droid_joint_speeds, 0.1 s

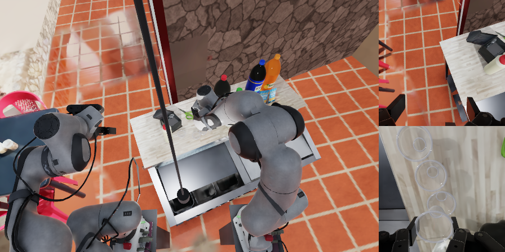R joints 23 21 -5 -124 -17 143 -69, 542 -163 84, 6 -19 -98, 98 18 2, 50. L joints 5 -63 6 -162 3 126 9, 345 361 391, 45 1 -89, -2 -100 -2, 88. Camera -99 -12 1135, 52 -1 -85, -5 -100 -2

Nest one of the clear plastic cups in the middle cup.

[0.13, 0.10, 0.06, 0.07, -0.01, -0.01, 0.19, 0.43, 0.00, 0.00, 0.00, 0.00, 0.00, 0.00, 0.00, 0.00]
